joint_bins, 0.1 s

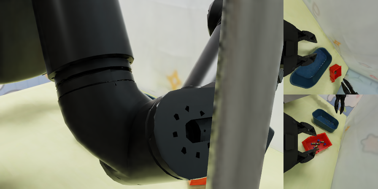R joints 6 -34 -9 -131 -28 88 39, 345 -225 119, 28 54 -80, 48 -79 -37, 59. L joints 14 26 -1 -136 -5 63 -48, 376 163 116, 45 -54 -71, -71 -70 8, 49. Camera -210 -628 498, 60 69 -41, 76 -65 0

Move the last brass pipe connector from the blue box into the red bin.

128 128 128 128 128 128 128 176 128 128 128 128 128 128 128 138
